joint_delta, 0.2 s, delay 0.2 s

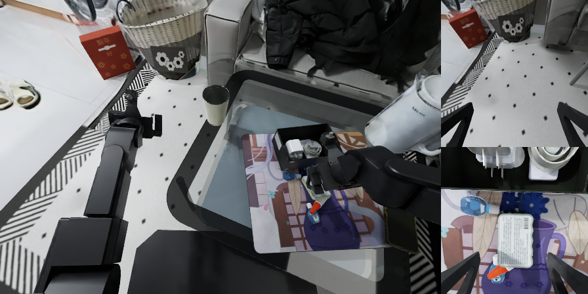R joints -31 55 74 -116 -64 -49 60, 405 -263 69, 11 2 -99, 19 -98 0, 78. L joints 6 -8 1 86 0 0 -36, 611 279 72, 83 11 -54, 3 -99 -15, 99. Torso joints 200. Base. Camera 216 23 581, 50 0 -87, 2 -100 2

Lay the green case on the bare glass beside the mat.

R506500498506497498493501 B500500500
